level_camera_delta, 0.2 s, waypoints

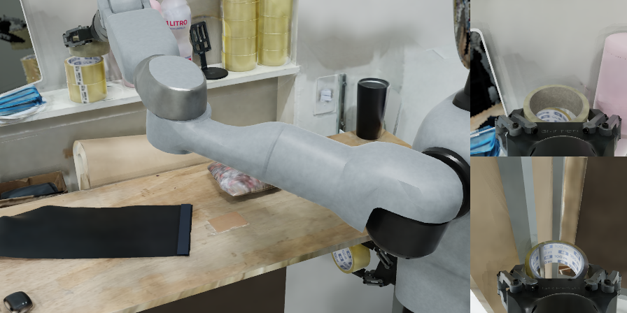R 264 830 1118, -84 -22 50, -11 97 23, 91. L -345 397 1339, -47 42 78, 86 1 51, 95. Camera 739, 0 46 89, 100 0 0

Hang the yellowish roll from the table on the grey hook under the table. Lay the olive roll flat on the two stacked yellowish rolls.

R494504505500500500489 L479514508500497499482
